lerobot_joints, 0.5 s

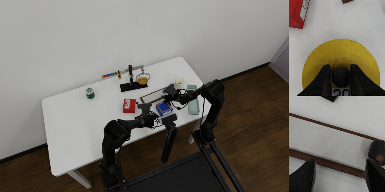R joints 19 96 -27 12 -25 -16, 350 -211 84, 74 15 -65, 29 -95 11, 48. L joints -65 103 -55 56 35 -94, 243 -9 96, 56 -17 -81, -29 -96 0, 18. Camera -316 243 1181, 53 -23 -81, -40 -92 0
{"right_j1.pos": 19.5, "right_j2.pos": 95.6, "right_j3.pos": -27.1, "right_j4.pos": 11.6, "right_j5.pos": -24.7, "right_j6.pos": -16.2, "right_grip.pos": 50, "left_j1.pos": -64.5, "left_j2.pos": 103.0, "left_j3.pos": -55.3, "left_j4.pos": 56.3, "left_j5.pos": 34.8, "left_j6.pos": -94.0, "left_grip.pos": 18}

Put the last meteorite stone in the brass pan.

{"right_j1.pos": 12.4, "right_j2.pos": 102.4, "right_j3.pos": -22.8, "right_j4.pos": 6.7, "right_j5.pos": -43.1, "right_j6.pos": -5.3, "right_grip.pos": 48, "left_j1.pos": -64.0, "left_j2.pos": 106.1, "left_j3.pos": -55.7, "left_j4.pos": 59.6, "left_j5.pos": 33.0, "left_j6.pos": -97.5, "left_grip.pos": 4}
